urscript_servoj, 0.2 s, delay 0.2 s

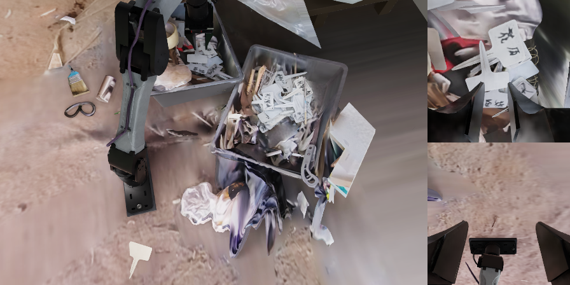R joints -12 86 110 -87 -5 -9, 277 -277 300, 45 0 -89, -2 -100 -2, 87. L joints 53 135 129 -80 -2 -23, 268 579 91, 1 6 -100, 97 -23 0, 29. Camera 198 -13 772, 5 36 -93, 97 -22 -3
servoj([-0.2045, 1.5041, 1.9127, -1.5189, -0.0927, -0.1543]) # right
rq_move(0) # right
servoj([0.9303, 2.3611, 2.2493, -1.4013, -0.0275, -0.4021]) # left
rq_move(169) # left

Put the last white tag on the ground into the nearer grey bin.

servoj([0.6751, 1.9798, 1.9823, -1.3265, -0.0151, -0.3189]) # left
rq_move(167) # left
